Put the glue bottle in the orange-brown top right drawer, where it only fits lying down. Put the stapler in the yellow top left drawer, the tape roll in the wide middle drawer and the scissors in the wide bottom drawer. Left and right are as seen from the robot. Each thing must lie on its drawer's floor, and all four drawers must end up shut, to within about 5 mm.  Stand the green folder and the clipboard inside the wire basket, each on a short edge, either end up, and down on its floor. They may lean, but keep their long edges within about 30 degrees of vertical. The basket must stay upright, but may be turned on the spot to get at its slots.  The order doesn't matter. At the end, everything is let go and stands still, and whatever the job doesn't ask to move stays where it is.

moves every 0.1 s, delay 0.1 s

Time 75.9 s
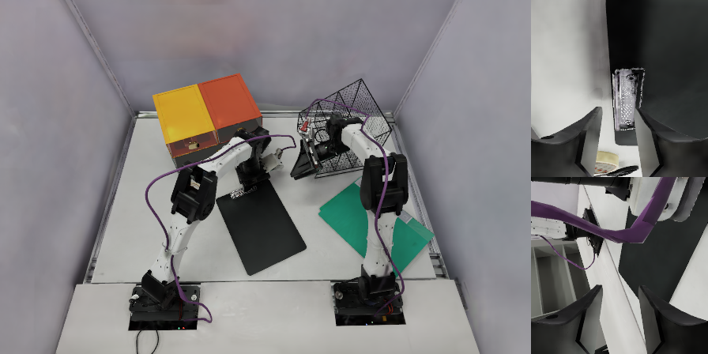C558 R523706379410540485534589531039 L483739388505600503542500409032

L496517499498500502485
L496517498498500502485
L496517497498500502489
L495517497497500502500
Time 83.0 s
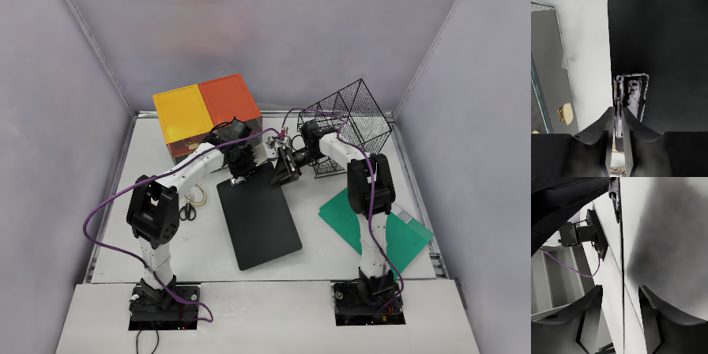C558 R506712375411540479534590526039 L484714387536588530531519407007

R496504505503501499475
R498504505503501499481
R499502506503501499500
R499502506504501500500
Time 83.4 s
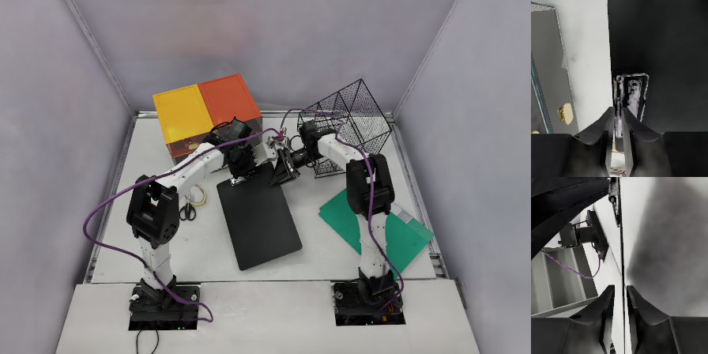C558 R505712375411540479534591525014 L484714387536588530531519407007

R499502505504501500500
R499502505503500500500
R500500503502500499487
R500499502502500500487
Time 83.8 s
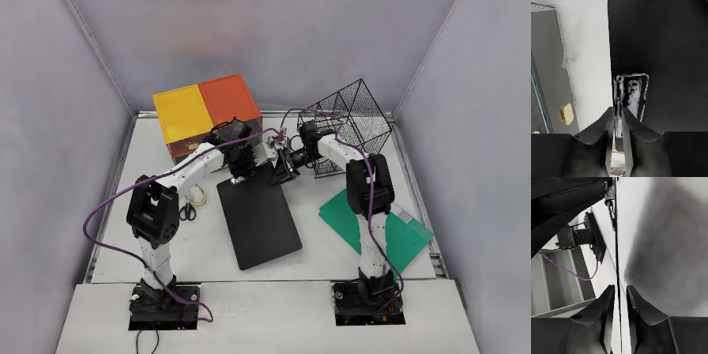C558 R505713376411540480535590527011 L484714388536588530531519407007

R500498502502500500493
R500498502
R500498502
R500498502
R500498502 L499500499500500500518
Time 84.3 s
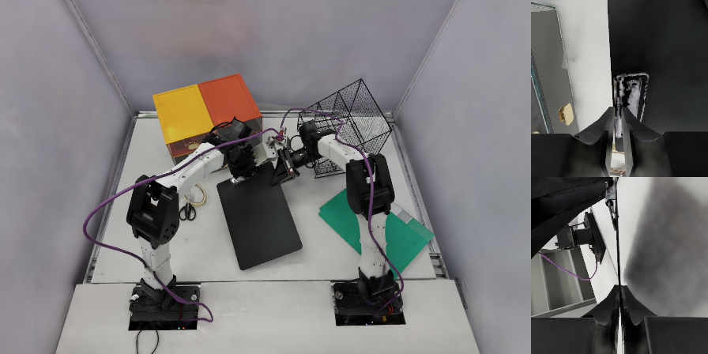C558 R505713376411540480534590527003 L484714388537588530531519407007

R500499502 L499500499500500500518
R500498502 L499500499500500500516
R499497501
R499496501
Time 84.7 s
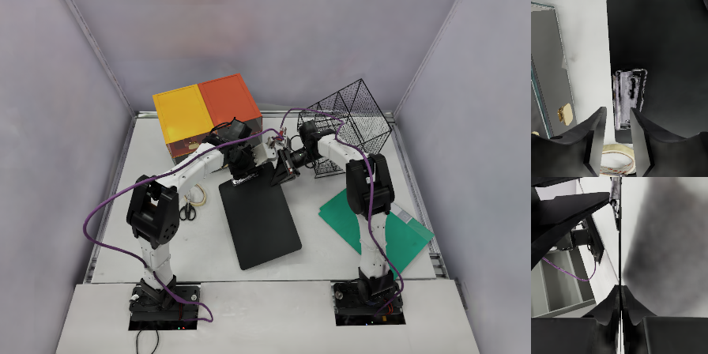C558 R505714376411542480536589527002 L484715387536588530531519407023

R499497501
R499497501
R499497501 L500498501
R499497501 L500498501
R499497501 L500498501
R499497501 L501498500
R500497501 L501498500
R500498500 L501498501
R500498500 L500498501
L500498501
L500498500
L501498500
L501498500
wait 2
L496496499
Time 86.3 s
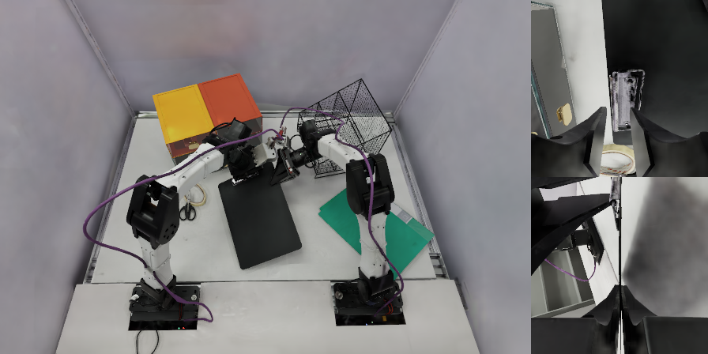C558 R505713376411541480535589528002 L484715387536588530531519407023

L492493497
L486489493
L479487489
R500494500 L473485486
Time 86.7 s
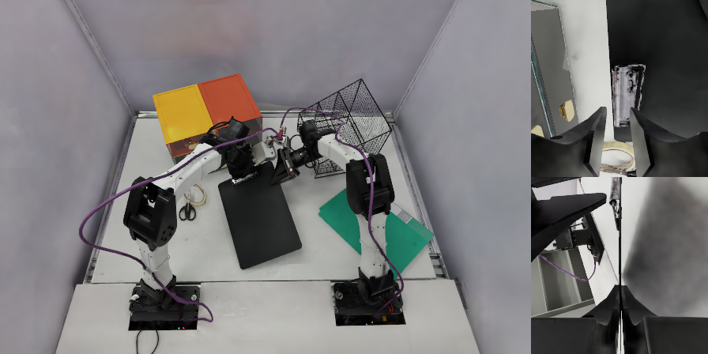C558 R505713376411541480535589528002 L482712387538587531532520407023

R500489500 L470483483497501502500
R504478499501501500499 L472480482496501502500
R507468496501502500499 L474478480494502503500
R517461490503504499499 L479480482493502503500
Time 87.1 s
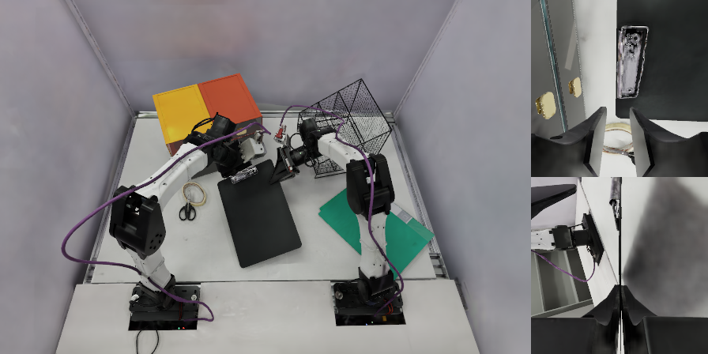C558 R505712377411541481534589531002 L475704384538586533534520408023

R524455486505507499499 L484479485494503502500
R528460484504508499499 L489481488495502502500
R533467484503510498499 L492488490496502502500
R532474487503511498499 L495494492496502502500
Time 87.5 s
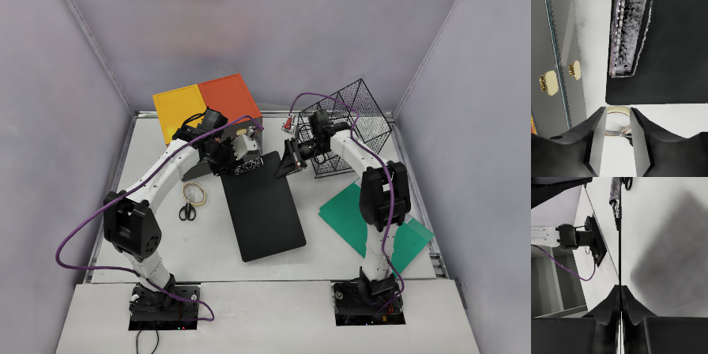C558 R510697375409541490534585541002 L470698381537588530534518408023

R533479488503512497499 L496498494497502501500
R524488491500510497499 L497499496498502501500
R524483495502510497499 L498499498
R524481497503511498499 L498499498
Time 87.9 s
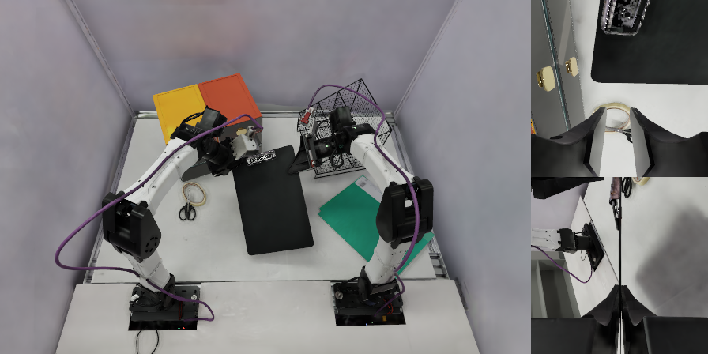C558 R519687372409542502538580547002 L470698380537588529533516407023

R528480497502513497499 L498499499
R531475499504515497499
R531471501505515497499
R527475501504514498499
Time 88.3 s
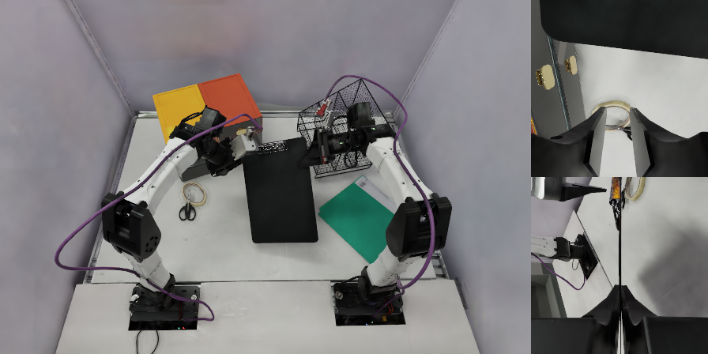C558 R526677373411541517544573553002 L469697380537589528532516407023

R527476505503515497499
R527474508504516497499
R526474510504515497499
R527470512506516497499
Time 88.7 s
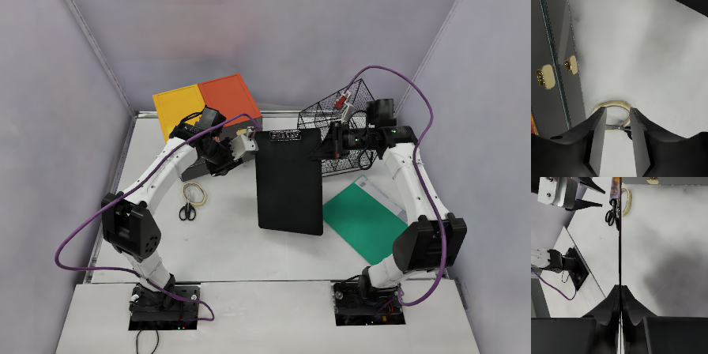C558 R534668374414541532551565556002 L469697380537589528532516406023

R528468514506516497499
R526471514505515498499
R527470516506516497499
R528471517506517497499
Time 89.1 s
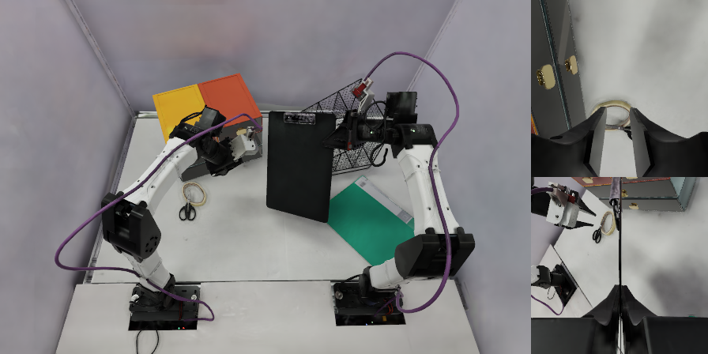C558 R542658377420538546560556558002 L469697380537589528532516406023

R527473516506516497499
R529471518507517497499
R530469520508517497499
R529471520508517498499
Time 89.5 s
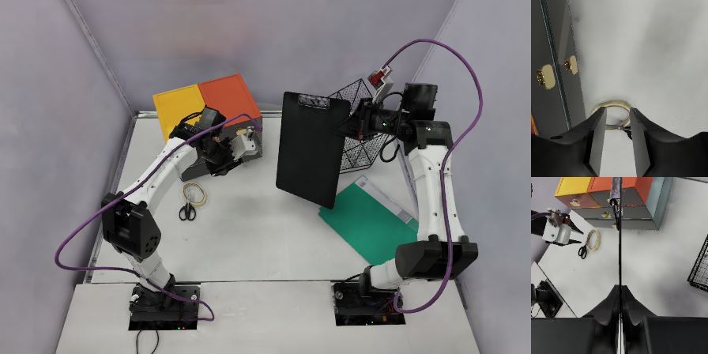C558 R549648381427535559568547556002 L469697380537589528532516406023

R531471522509517497499
R532472525509517497499
R532471526510517497499
R534470530511517497499
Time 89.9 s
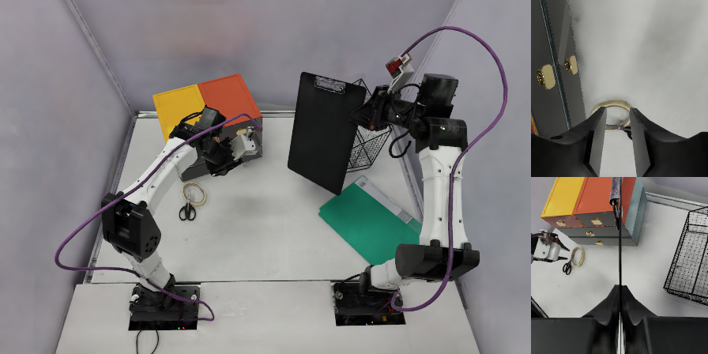C558 R557639384436531571576538552002 L469697380537589528532516406023

R536473534511517496499
R536477536510517497499
R539477538511517496499
R540476538512517496499
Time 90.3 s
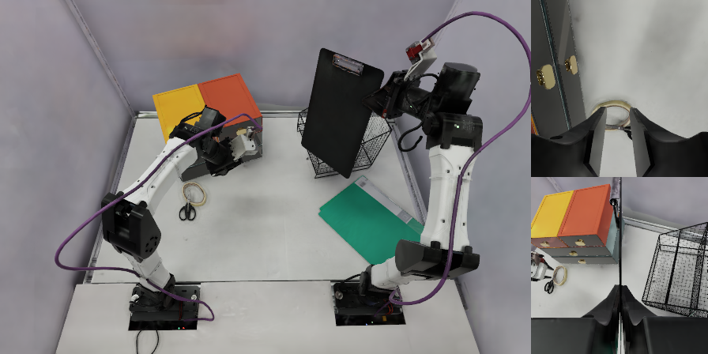C558 R563630388445525580583529548002 L469697380537589528532516406023

R540474537512517495499
R542472538514517495499
R544471537515517494499
R544472536514517494499
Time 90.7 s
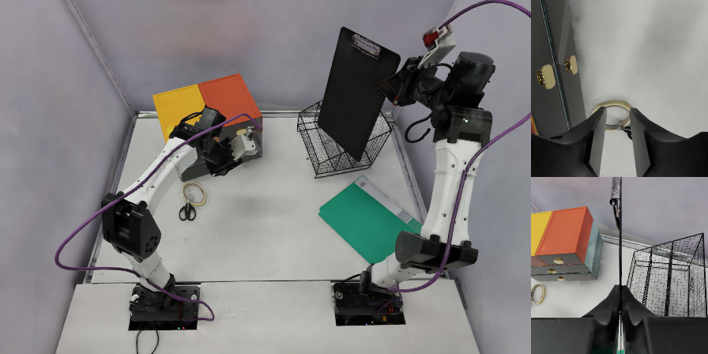C558 R573622394456518588590519540002 L469697380537589528532516406023

R546471537515517494499
R547470537516517494499
R540476531513515496499
R537480529512514496499
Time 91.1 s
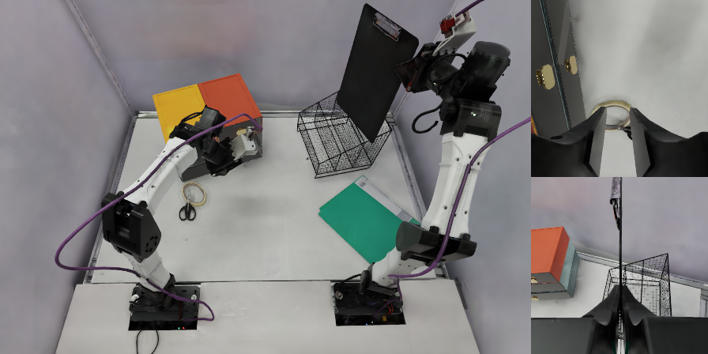C558 R582614400467510594594509533002 L469697380537589527532516406023

R533482527511512497499
R528490528509510498499
R526497529508509499499
R522505531506508500499
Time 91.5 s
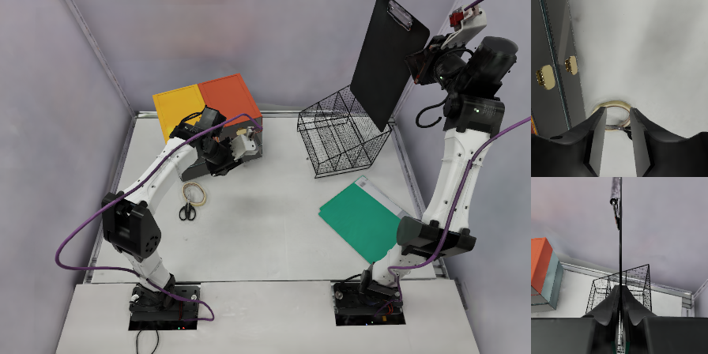C558 R588611404472505596596503528002 L469697380537589527532516406023

R520512532505507500499
R519518534503507501499
R518519533503507501499
R516514530503507501499
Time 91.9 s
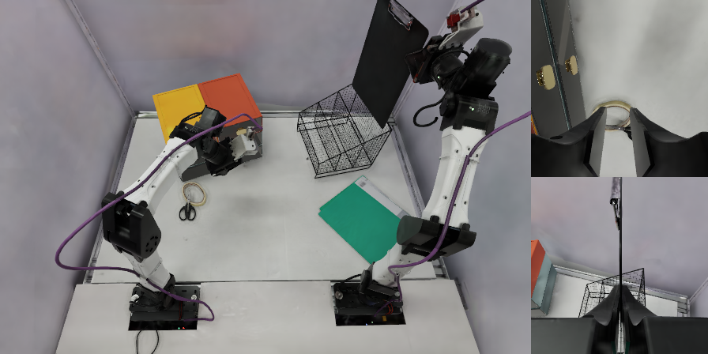C558 R589613408473503596596502527002 L469697380537589528532516406023

R516511528504507501499
R516509526504507501499
R515510525503506502499
R514512525503506502499
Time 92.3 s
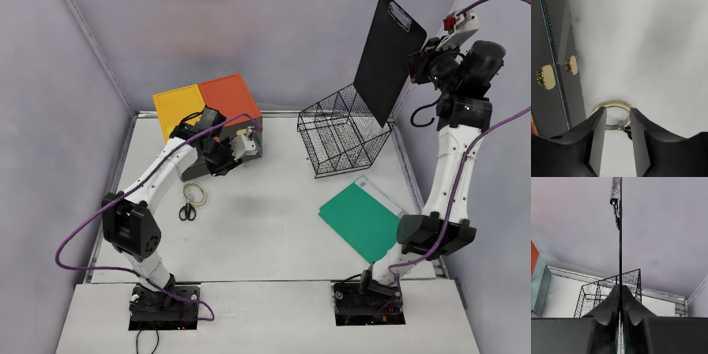C558 R591617411474503597597501526002 L469697380537589528532516406023

R513510523502506502499
R513512523502506502499
R512511523502506502499
R512510522502506502499
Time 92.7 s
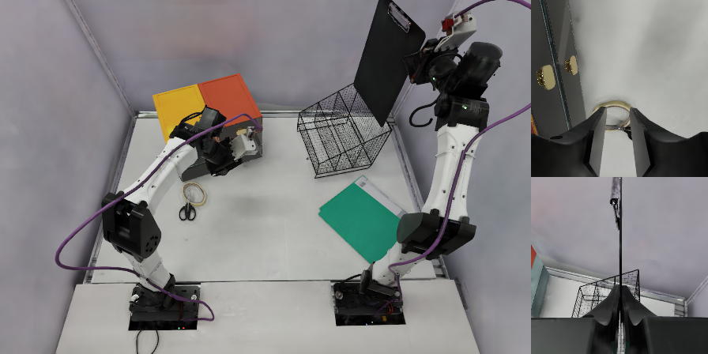C558 R591618413474502597597501526002 L469697380537589528532516406023

R512510521502506502499
R511508520502506502499
R511508519502506502499
R510508518502505502499
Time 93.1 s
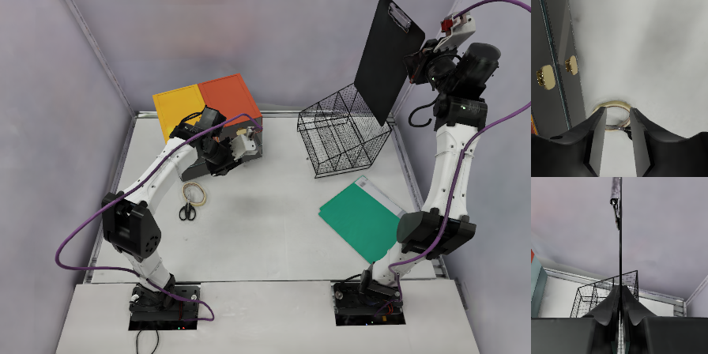C558 R592619414475502597597500525002 L469697380537589528532516406023

R510508518502505502499
R509507516501505502499
R507504512501504502499
R503498505501502502499
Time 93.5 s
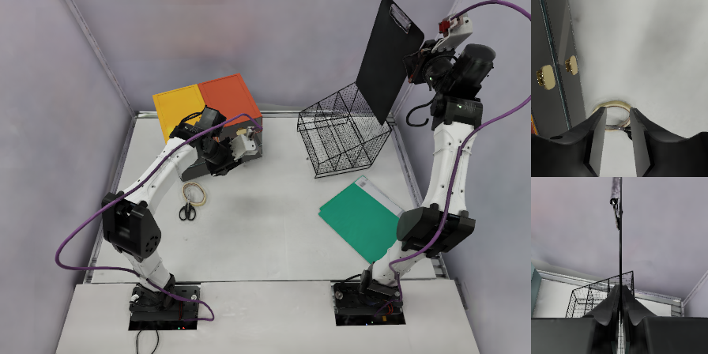C558 R594622418478502598598501522002 L469697380537589528532516406023

R500493499
R498491497
R498493496
R498494496
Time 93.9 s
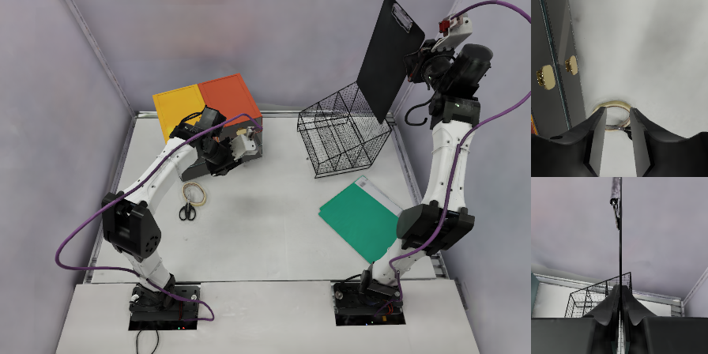C558 R595622420480501598598502520002 L469697380537589528532516406023

R498494496
R498495497
R498494497
R499495497
R499495497
R499497497
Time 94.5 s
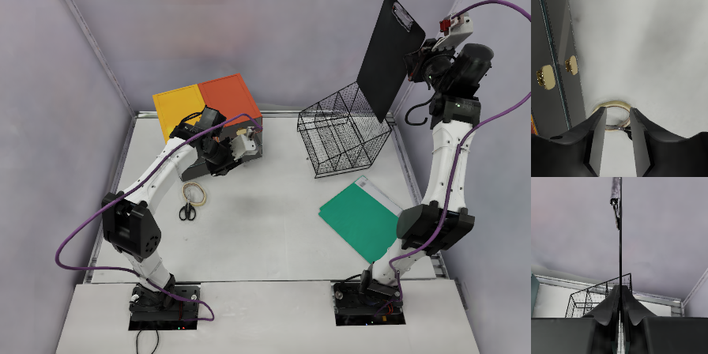C558 R595622419480501598598502520002 L469697380537589528532516406023

R499499498
R500500498
hold
hold
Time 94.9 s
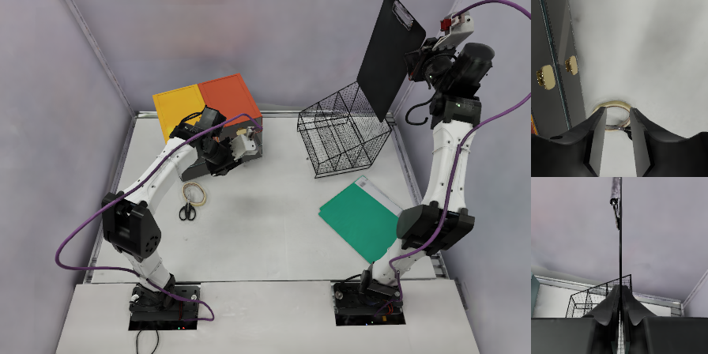C558 R595621419479500598598502521002 L469697380537589528532516406023

hold
hold
hold
hold
